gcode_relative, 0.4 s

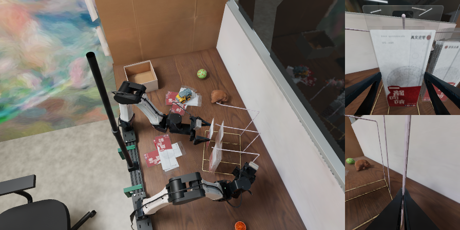R 568 -175 149, 78 61 -16, 62 -79 -1, 3. L 405 15 212, 93 -36 -3, -36 -93 0, 82. Camera 101 -458 1240, 13 51 -85, 97 -24 0

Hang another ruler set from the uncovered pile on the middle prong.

T1 G91 G1 X0.0 Y0.0 Z0.0 A0.0 B0.0 C0.0 S0.0
T2 G91 G1 X8.3 Y-4.1 Z-2.2 A0.0 B0.0 C0.0 S71.5
